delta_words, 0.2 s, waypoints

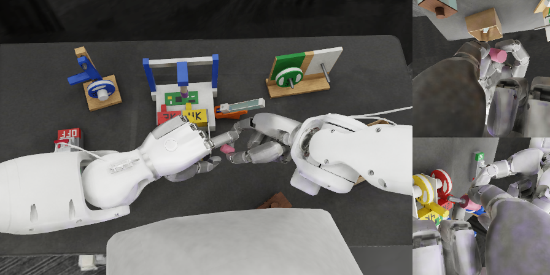R 45 639 225, -76 60 -25, -12 -51 -85, 13, tips -36 -83 195, -35 -103 193, -16 -72 106, 1 -77 95, 21 -84 84. L 30 626 224, 59 74 32, 47 -64 61, 34, tips -46 74 199, -44 117 198, -17 71 106, 1 78 96, 18 81 87. Camera 840, 0 93 37, 100 0 0

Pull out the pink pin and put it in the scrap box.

R right 0 close 11i500500500l500500500 L left 15 up 18 near 7 tipaway 0 open 2r500500500
